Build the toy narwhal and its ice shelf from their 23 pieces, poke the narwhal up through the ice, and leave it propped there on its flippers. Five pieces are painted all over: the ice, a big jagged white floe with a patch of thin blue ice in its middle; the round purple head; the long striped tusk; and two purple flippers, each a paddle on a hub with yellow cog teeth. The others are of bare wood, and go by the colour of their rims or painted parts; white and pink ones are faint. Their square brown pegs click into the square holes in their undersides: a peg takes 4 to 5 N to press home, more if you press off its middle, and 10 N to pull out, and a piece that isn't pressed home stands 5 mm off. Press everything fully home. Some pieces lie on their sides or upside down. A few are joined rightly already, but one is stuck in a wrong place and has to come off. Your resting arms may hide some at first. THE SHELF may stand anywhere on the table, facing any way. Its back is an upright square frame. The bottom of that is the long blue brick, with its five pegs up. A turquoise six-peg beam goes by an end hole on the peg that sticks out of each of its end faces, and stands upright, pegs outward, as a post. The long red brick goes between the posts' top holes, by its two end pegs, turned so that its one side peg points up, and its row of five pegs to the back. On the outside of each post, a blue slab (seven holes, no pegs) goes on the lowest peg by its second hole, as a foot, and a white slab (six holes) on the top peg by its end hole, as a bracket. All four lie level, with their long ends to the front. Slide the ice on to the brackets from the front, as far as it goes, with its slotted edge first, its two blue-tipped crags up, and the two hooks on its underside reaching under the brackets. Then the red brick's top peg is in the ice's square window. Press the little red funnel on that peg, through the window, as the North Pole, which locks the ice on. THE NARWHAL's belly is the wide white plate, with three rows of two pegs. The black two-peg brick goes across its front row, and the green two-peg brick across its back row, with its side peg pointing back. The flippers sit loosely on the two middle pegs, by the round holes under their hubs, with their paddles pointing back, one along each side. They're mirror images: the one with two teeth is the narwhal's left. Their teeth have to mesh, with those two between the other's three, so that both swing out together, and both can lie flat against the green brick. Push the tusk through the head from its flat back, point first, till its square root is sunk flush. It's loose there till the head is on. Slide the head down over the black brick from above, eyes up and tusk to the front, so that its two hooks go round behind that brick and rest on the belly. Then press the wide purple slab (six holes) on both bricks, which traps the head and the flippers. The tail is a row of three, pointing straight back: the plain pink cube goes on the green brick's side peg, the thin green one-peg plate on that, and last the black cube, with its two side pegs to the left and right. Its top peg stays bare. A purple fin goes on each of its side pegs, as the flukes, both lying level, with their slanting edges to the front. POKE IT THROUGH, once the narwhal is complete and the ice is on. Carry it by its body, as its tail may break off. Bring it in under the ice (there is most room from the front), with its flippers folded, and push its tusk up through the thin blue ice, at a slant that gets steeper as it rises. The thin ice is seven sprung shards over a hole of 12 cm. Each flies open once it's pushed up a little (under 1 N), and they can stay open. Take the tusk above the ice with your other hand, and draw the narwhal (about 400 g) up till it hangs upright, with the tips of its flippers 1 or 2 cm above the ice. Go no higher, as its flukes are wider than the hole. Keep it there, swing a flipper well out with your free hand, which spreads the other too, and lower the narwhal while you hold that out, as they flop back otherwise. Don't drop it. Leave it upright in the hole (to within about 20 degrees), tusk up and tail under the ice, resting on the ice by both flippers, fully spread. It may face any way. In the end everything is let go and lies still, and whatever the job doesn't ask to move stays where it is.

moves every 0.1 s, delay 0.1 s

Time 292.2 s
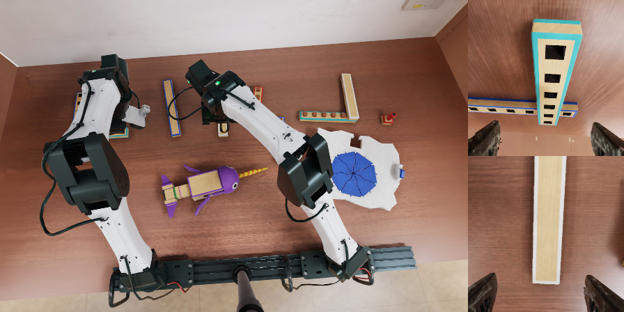C571 R489680345496596528600502508060 L404679336447585498511504401059

R501515498498502498500 L503506498497501501500
R501514498499501498500 L502505497497501501500
R502511499 L502504497
R503511498 L501503497
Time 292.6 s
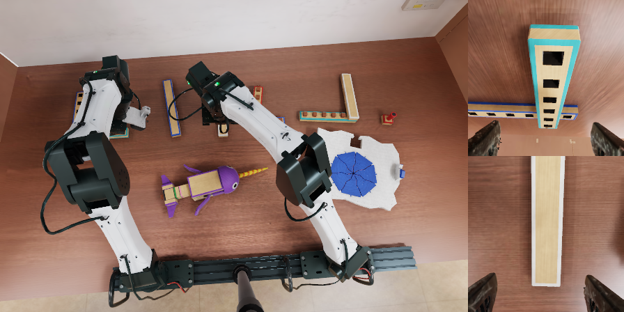C571 R489682345496596528600502507060 L404680336447585497510503401059

R503510498 L500503497
R503509498 L499502497
R502508498 L499502497
R502508498 L499502498
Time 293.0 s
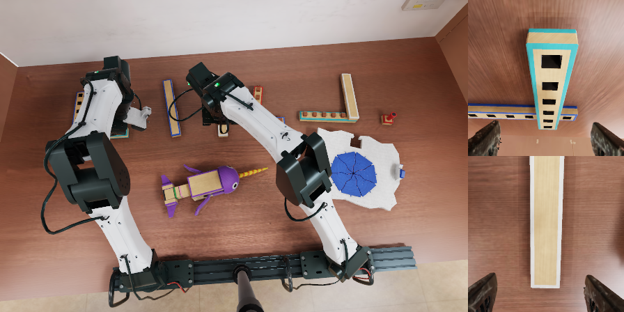C571 R490682345497596528600501507060 L405680336448585497510502401059

R502508498 L499502498
R502508498 L499502498
R502508498 L499502498
R502508498 L499502498
R502507498 L499501498
R501505499
R500503499
